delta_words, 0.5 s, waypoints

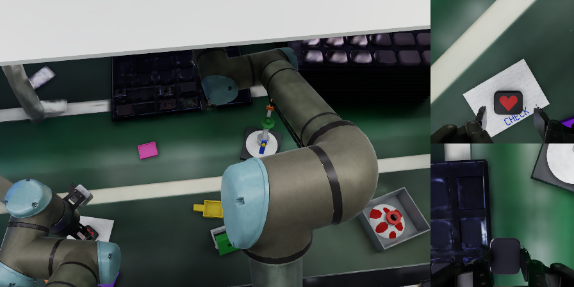R -20 934 589, 0 100 1, 8 1 -100, 39. L -360 962 200, 1 100 1, 79 0 -61, 63. Camera 1024, 0 90 43, 100 0 0

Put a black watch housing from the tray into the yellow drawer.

R left 4 down 15 near 187 cw 6 close 10 L right 0
